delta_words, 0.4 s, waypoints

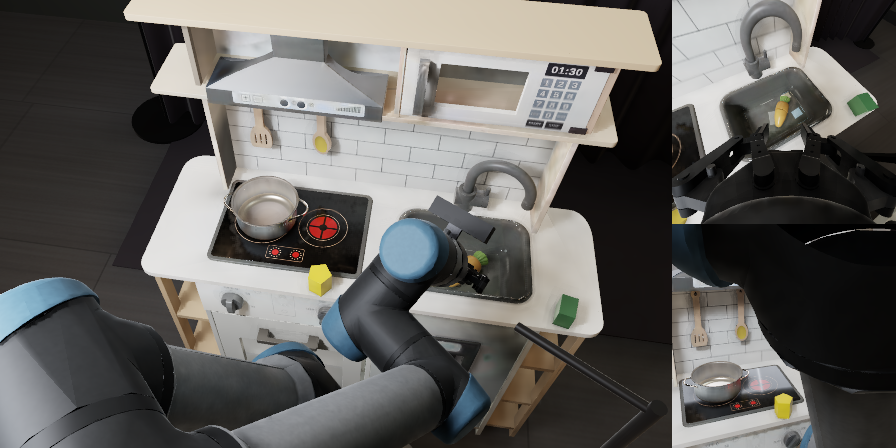R 198 786 535, 37 81 46, 78 0 -63, 50. Camera 856, 0 78 62, 100 0 0

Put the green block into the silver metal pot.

R right 147 up 2 near 79 tipaway 9 ccw 8 tipright 6 close 1
